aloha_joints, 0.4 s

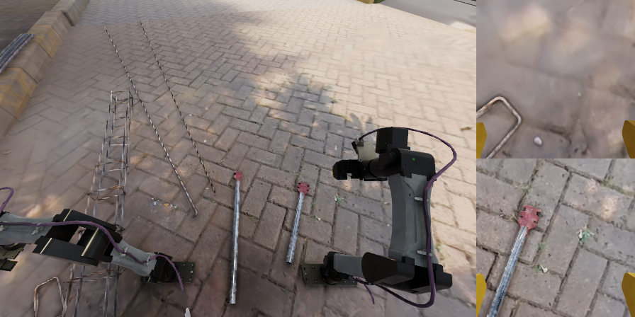R joints -13 76 98 -83 -5 -11, 274 -358 304, 50 -2 -86, -1 -100 2, 93. L joints 84 103 93 -50 0 0, 48 758 180, 6 50 -87, 99 -11 1, 93. Camera -114 43 853, 63 0 -78, 1 -100 0
[1.466, 1.801, 1.623, -0.870, 0.006, -0.003, 1.00, -0.224, 1.324, 1.715, -1.440, -0.088, -0.200, 1.00]

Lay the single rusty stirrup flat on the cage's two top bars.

[1.509, 1.781, 1.592, -0.873, 0.050, 0.092, 0.70, -0.224, 1.324, 1.715, -1.440, -0.088, -0.200, 1.00]
